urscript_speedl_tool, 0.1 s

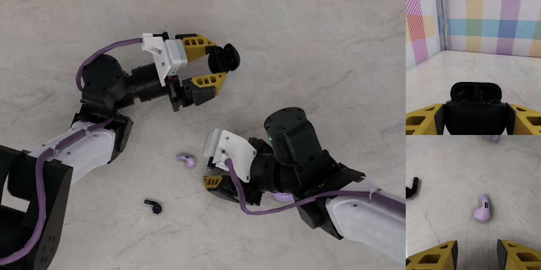R 18 754 166, -76 62 19, 27 4 96, 35. L 21 696 331, 96 -5 29, 28 -3 -96, 49. Camera 780, 0 96 29, 100 0 0

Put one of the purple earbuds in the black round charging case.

speedl(in_tool([-0.013, -0.005, 0.009, 0.00, -0.02, 0.04]), a=5) # right
rq_move(158) # right
speedl(in_tool([0.000, 0.000, 0.000, 0.00, 0.00, 0.00]), a=5) # left
rq_move(238) # left
